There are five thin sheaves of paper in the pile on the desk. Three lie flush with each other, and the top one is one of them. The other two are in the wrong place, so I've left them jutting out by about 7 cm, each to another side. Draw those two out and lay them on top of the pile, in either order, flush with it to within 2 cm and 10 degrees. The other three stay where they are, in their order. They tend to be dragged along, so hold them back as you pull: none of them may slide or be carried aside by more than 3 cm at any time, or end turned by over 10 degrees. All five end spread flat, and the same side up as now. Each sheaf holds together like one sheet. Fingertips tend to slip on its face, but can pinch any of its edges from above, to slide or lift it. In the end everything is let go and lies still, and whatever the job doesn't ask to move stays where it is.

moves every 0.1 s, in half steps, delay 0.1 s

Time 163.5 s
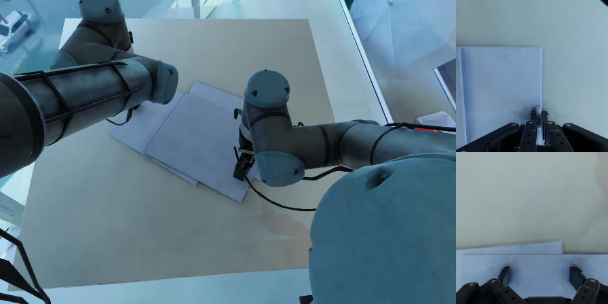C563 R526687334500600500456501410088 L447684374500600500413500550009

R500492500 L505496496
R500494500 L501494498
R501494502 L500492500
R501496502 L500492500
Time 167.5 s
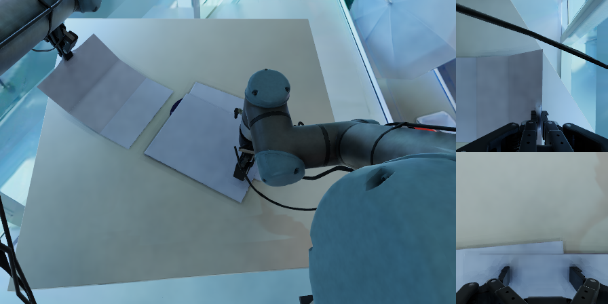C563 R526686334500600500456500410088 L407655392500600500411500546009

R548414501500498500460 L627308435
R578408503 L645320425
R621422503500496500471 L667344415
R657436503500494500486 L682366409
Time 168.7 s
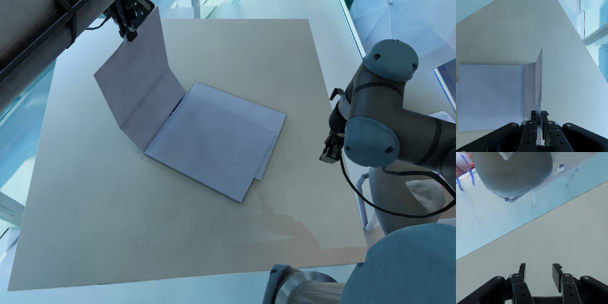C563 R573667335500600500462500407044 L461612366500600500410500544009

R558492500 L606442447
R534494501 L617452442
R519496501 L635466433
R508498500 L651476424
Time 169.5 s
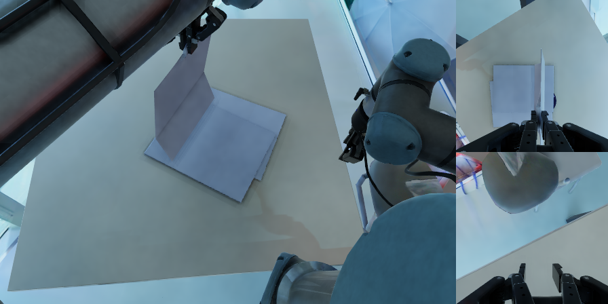C563 R582666335501600500464500407044 L493604351500600500410500544009

L681500405
L676504408
L658520420
L642534428
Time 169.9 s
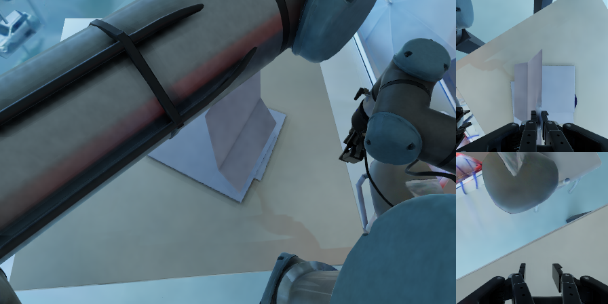C563 R582666335500600500464500407044 L515604340500600500410500544009

L606550447
L574566462
L514566490
L463562515
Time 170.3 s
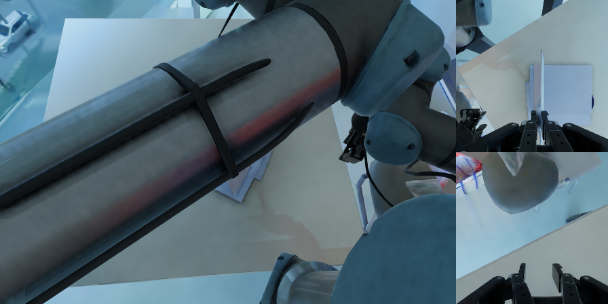C563 R582666335500600500464500407044 L529609333500600500410500544009

L408572543
L366580563
L340600575
L327618580
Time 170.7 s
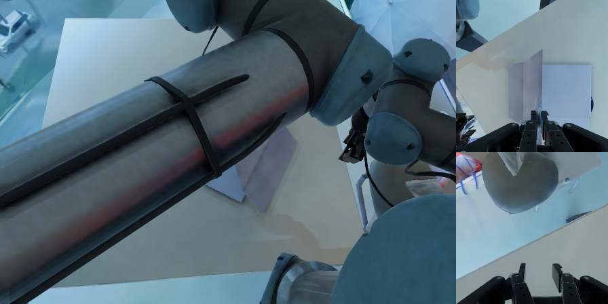C563 R582666335500600500464500407044 L520618337499600500410500544009

L327638580
L331652577
L342668572
L351678567
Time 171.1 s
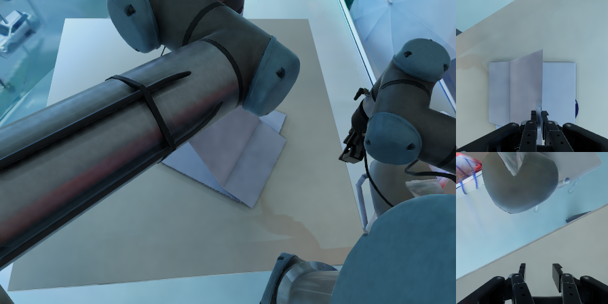C563 R582666335500600500464500407044 L500633347500600500410500544009

L360684563
L365686559
L384676552
L398666544
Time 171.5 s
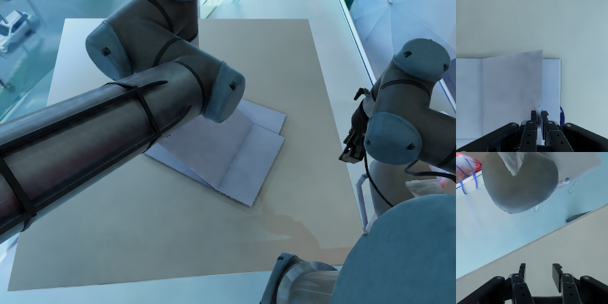C563 R582666335500600500464500407044 L483655355500600500410500544009

L424644532
L444624522
L463592515
L477564508
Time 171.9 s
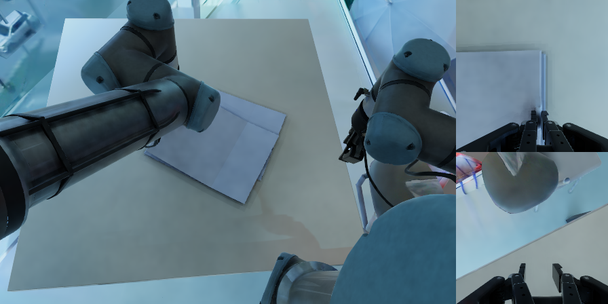C563 R582666335500600500464500407044 L473673360500600500410500544009

L487540504
L492522500
L496512499
L498506499
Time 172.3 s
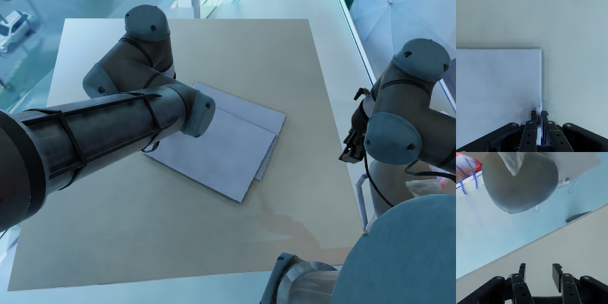C563 R582666335500600500464500407044 L471679361500600500410500544009

hold
hold
hold
hold
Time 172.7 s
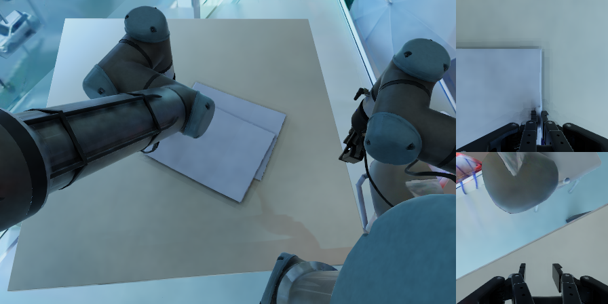C563 R582666335500600500464500407044 L471680361500600500410500544009

hold
hold
hold
R491500507 L500498500500500500526
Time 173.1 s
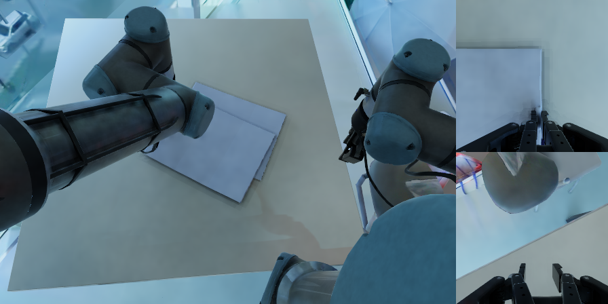C563 R582666335500600500464500407044 L471680361500600500410500544009

R481502514 L500498500500500500526
R456504535 L500492500500500500526
R432504555 L500484500500500500526
R398508581 L506468492500500500540
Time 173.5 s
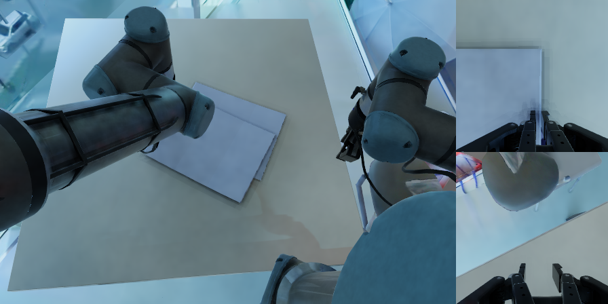C563 R580666337500600500464500407044 L471680360500600500410500544020

R371510601 L511452487502500499540
R349512618 L526448461502500499540
R335514628 L541450438502500499540
R326514635 L559466406500500500540
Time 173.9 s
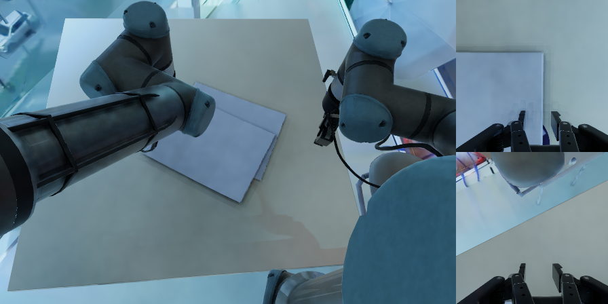C563 R566667348500600500464500407044 L472675359500600500410500544049

R321514636 L573478384500500500530
R319516637 L583494366500498500516
R319516637 L589504358500498500512
R327526630 L581522369500498500510
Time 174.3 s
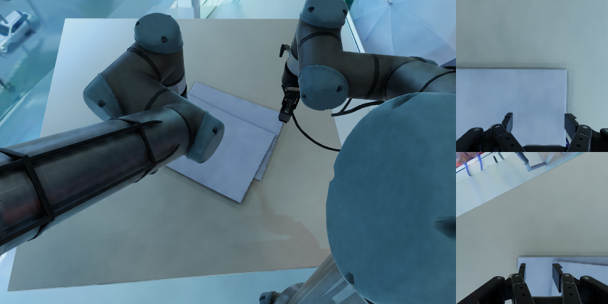C563 R545669365500600500464500407044 L480672346500600500410500544080

R336536624 L572538382
R368556598 L554554412
R399574575 L540564437
R434574546 L524560462
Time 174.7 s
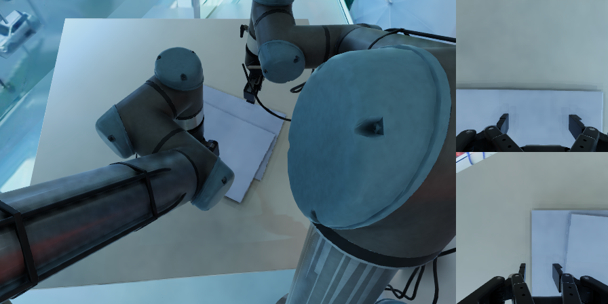C563 R526673379500600500464500407044 L489676332500600500410500543087

R460568528 L514554477
R479548514 L507538490
R490530507 L505524495
R495516504 L503512497
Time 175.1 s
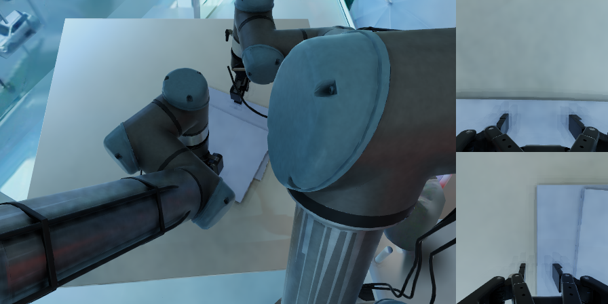C563 R520681384500600500464500407044 L491683328500600500410500543087

R499508502 L502506499
hold
hold
hold
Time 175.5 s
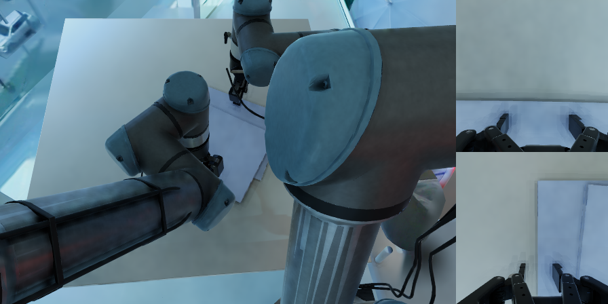C563 R519683384500600500464500407044 L491684328500600500410500543087

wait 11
R499500498 L500500500
R498502499501498502500 L500502500
R497502497 L499504498502502499500
R497502497 L499506498
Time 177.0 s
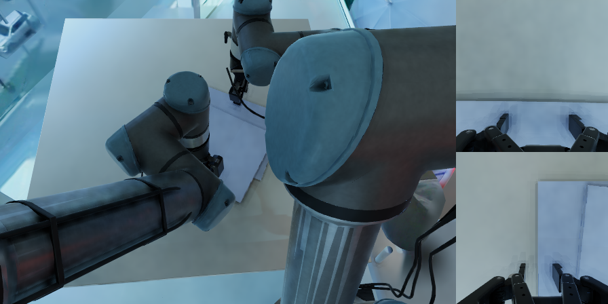C563 R519682384500600500464500407044 L491684328500600500410500543087

R497502497 L497508497
R499500496 L497510497
R499500496 L497510497500504500500
L499510496
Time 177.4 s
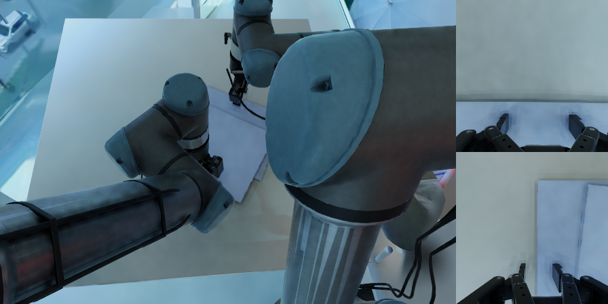C563 R519683384500600500464500407044 L491684328500600501410500544087

L499510498
L499510498
L499512498
L499512498
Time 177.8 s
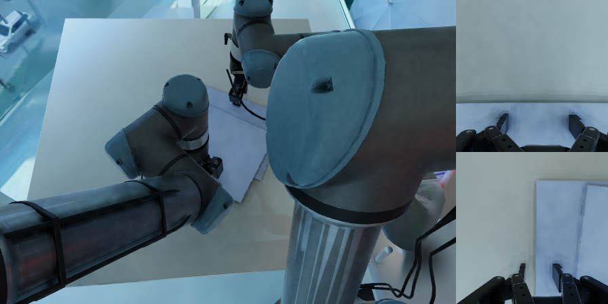C563 R519683383500600500464500407044 L491685328500600501411500545087

L499512498
L499512496
L497510497
L500500500
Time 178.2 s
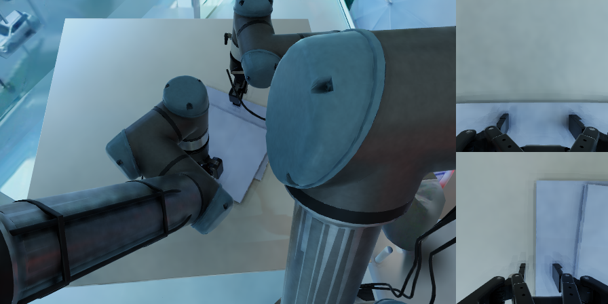C563 R519683383500600500464500407044 L491686328500600501411500545087

hold
hold
hold
hold
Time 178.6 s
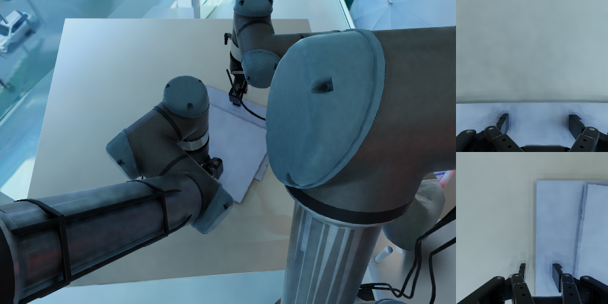C563 R519683383500600500464500407044 L491686328500600500411500545087

R500502500500500500460 L500502500
R502506499498500499460 L500506500
R501506498498500499460 L500506500
R501506498 L500506500
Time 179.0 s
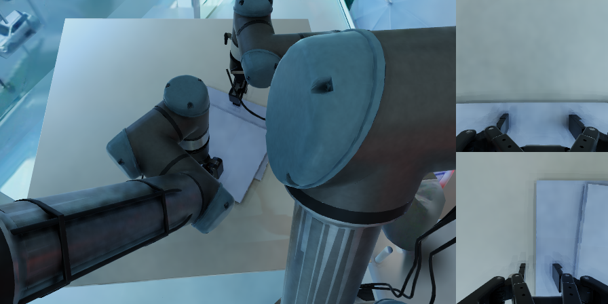C563 R519683383500600500464500407037 L491686328500600500411500545087

R499506498500500500471 L500506500
R499504498500500500486 L499506498
R500504500500500500492 L498506499
R500504500500500500492 L498506499
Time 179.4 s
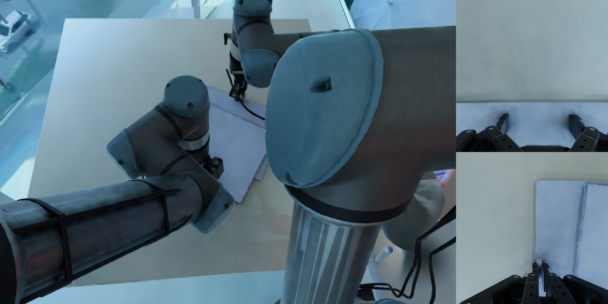C563 R519683383500600500464500407009 L491686328500600500411500545087

R500502500500500500492 L498504499
L498504499
L498504499
L498504499
R505496509 L498506499
R510492520 L498508499
R525490551 L498508499
R541488580 L498508499
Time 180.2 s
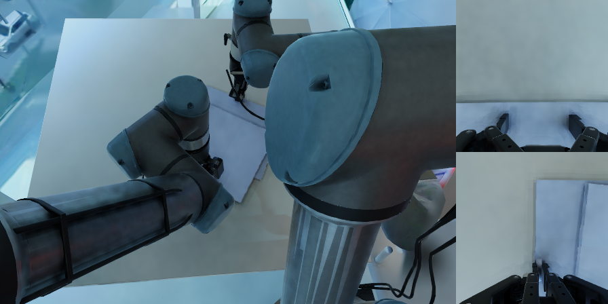C563 R519683384500600500464500407009 L491686328500600501411500545087

R562482624 L497508497
R578478657500502500492 L496508495
R588464679500504500492 L496508495
R595452689500508500492 L496508495
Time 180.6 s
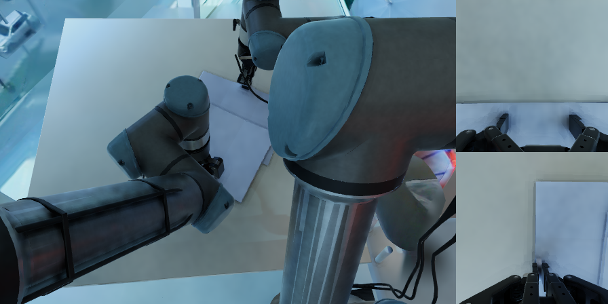C563 R525681396500600500464500407009 L492686328501600501411500545087

R585430667500510500492 L495506495
R571412640500510500492 L495506495
R546380589500512500492 L495506495
R523356543500512500492 L497506497
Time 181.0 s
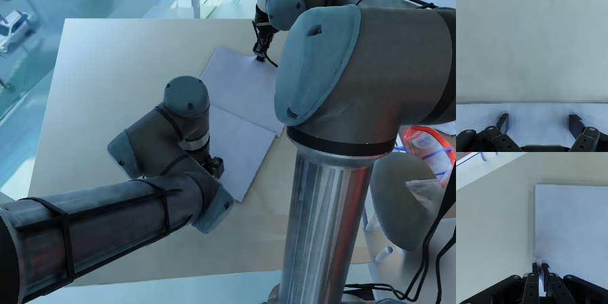C563 R535674417500600500461500408009 L491686328501600501411500545087

R494332487500510500492 L497492497
R473314443500510500492 L497480497
R453312401502506499492 L490448488
R436320371 L485418484
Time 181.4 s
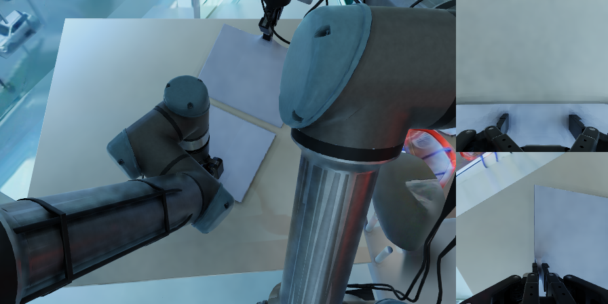C563 R536656418500600499457499410009 L491686328500600500411500545087

R423344341 L460398455
R414366321 L434388429
R413398317 L404398396
R413424319 L382410371500498500500
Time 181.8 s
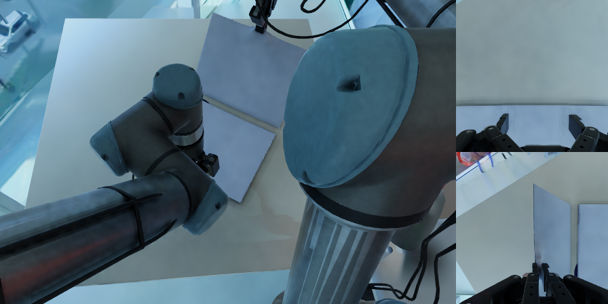C563 R527637401500600500456500410009 L487674324500600500411500545087

R425440340 L370422358
R436448362 L364430352
R446444382 L376442363
R451438395 L388452376
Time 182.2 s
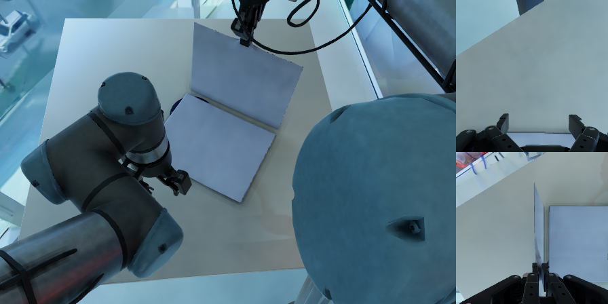C563 R517629381500600500456500410009 L473663308500600500411500545087

R448440390 L412466404500498500500
R443444381 L433476425
R433458361 L457486452
R425470347 L475492470
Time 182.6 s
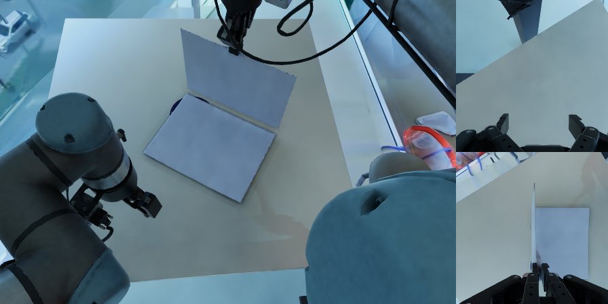C563 R511622368500600500456500410009 L461658295500600501410500544087

R420482336 L487498483
R418488330 L493500491
R422496335 L497502497
R425502340
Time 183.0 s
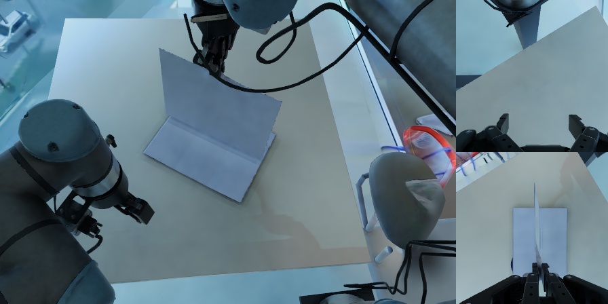C563 R501620349500600500456500410009 L459657293500600501410500544087

R435516360
R443530379
R458548410
R471560435
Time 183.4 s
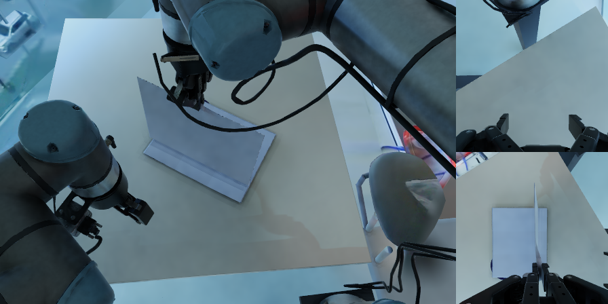C563 R493622332500600500456500410009 L459657293500600500410500544087

R493550483
R512534521
R537526573
R557524613
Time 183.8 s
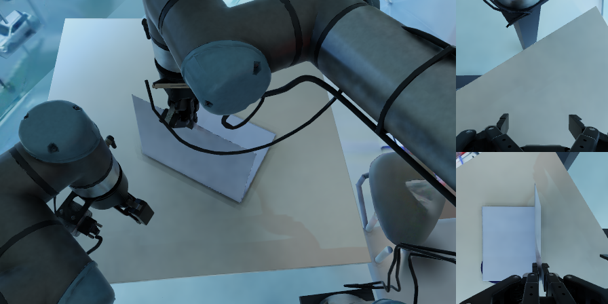C563 R491628328500600500456500410009 L459657293500600500410500544087

R576536651
R588548679
R594570690
R596590691
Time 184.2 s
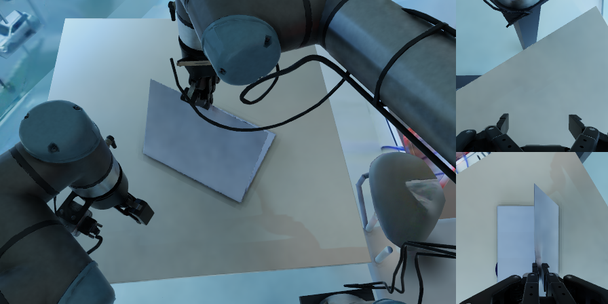C563 R499632344500600500456500410009 L459657293500600500410500544087

R586614669
R575634645
R554662601
R535684565
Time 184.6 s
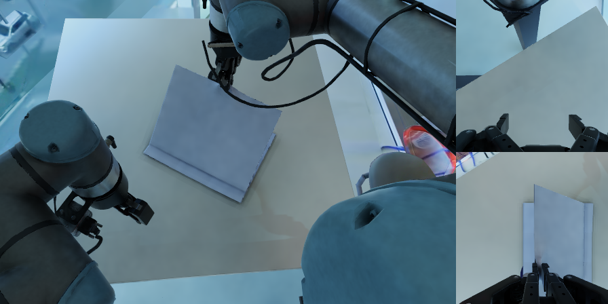C563 R509645364500600500456500410009 L459657293500600500410500544087

R517686531
R507680509
R501652498
R500626494
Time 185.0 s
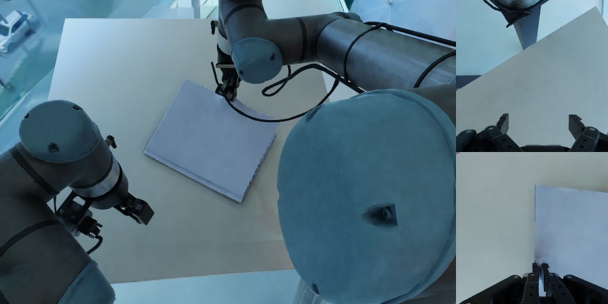C563 R512667370500600500456500410009 L459657293500600500410500544087

R500588494
R499558496
R499532498
R500518500
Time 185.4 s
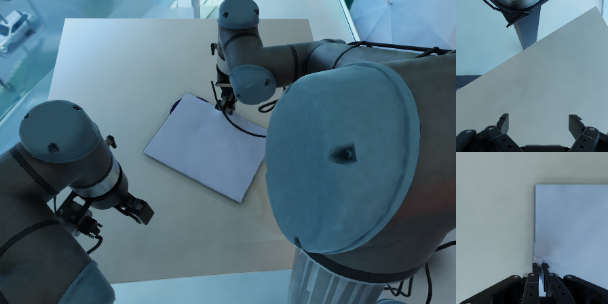C563 R512679369500600500456500410009 L459657293500600500410500544087

R500508500
hold
hold
hold
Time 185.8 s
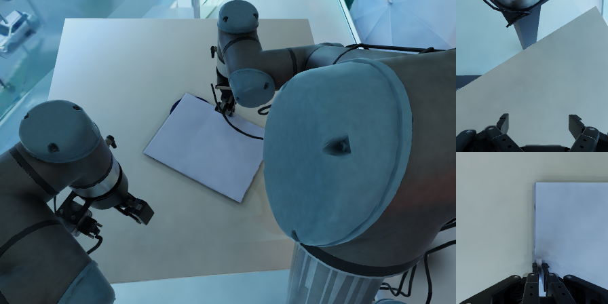C563 R512681369500600500456500410009 L459657293500600500410500544087

hold
R500498500500500500532
R500498500500500500532
R500488500500500500532
R500478500500500500532
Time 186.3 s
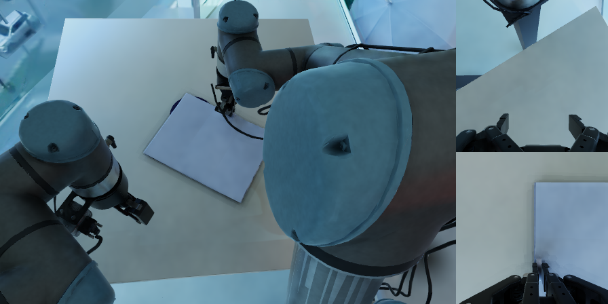C563 R512681369500600500456500410014 L459657293500600500410500544087

R501448504500500500521
R502418508500500500505
R507384519
R512356528
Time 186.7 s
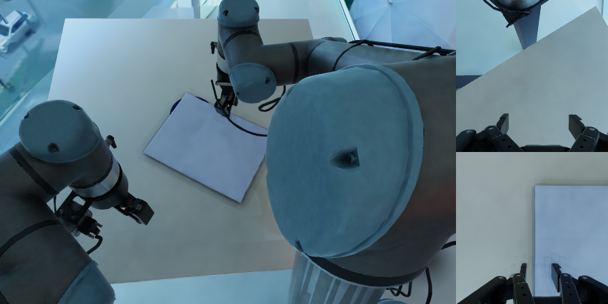C563 R512676370500600500456500410040 L459657293500600500410500544087

R516354535
R519360538
R518388532
R516412527
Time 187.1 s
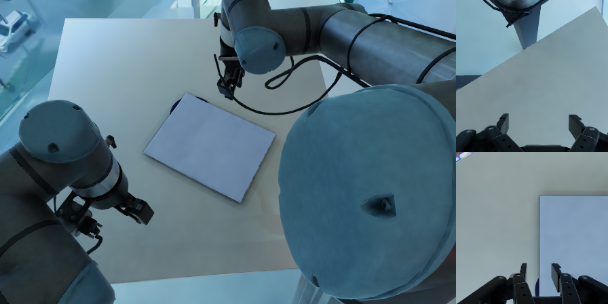C563 R513660373500600500456500410040 L459657293500600500410500544087

R512442520
R508462512
R504478507
R503486503
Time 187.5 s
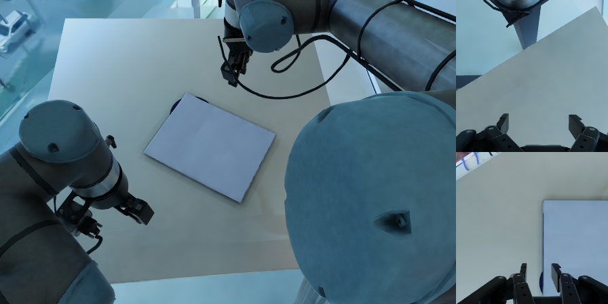C563 R515652376500600500456500410040 L459657293500600500410500544087

R501492502
R501494502
R501496502
hold
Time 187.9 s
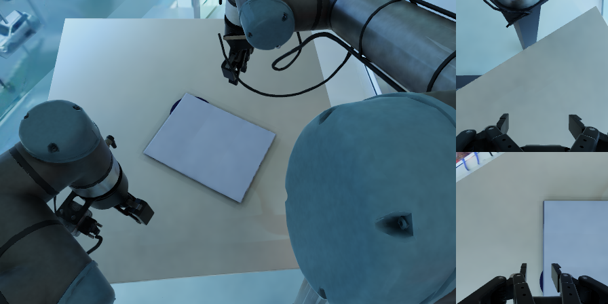C563 R515651376500600500456500410040 L459657293500600501410500544087

hold
hold
hold
hold
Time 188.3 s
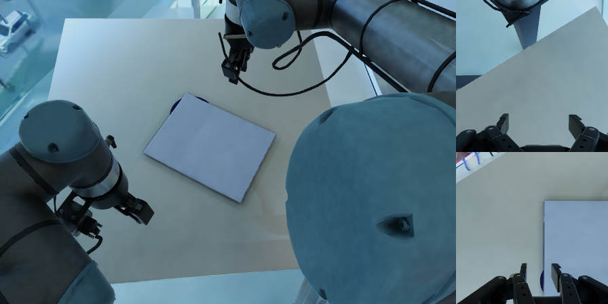C563 R515650376500600500456500410040 L459657293500600501410500544087

hold
hold
hold
hold
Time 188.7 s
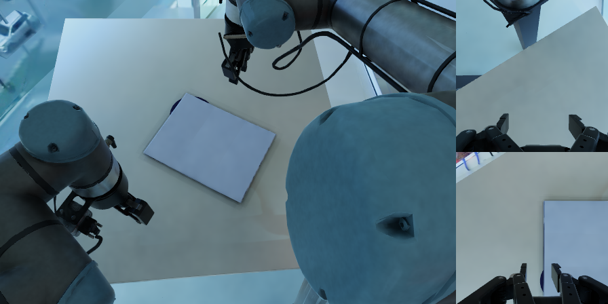C563 R515650376500600500456500410040 L459657293500600501410500544087

hold
hold
hold
hold
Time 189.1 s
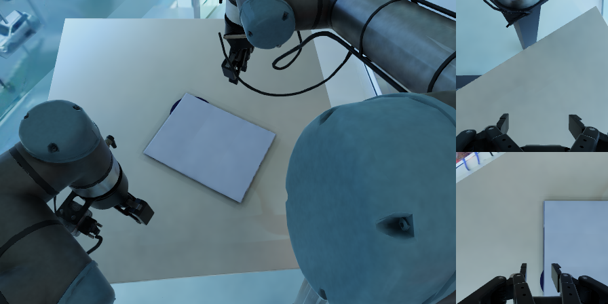C563 R515650376500600500456500410040 L459657293500600501410500544087

done
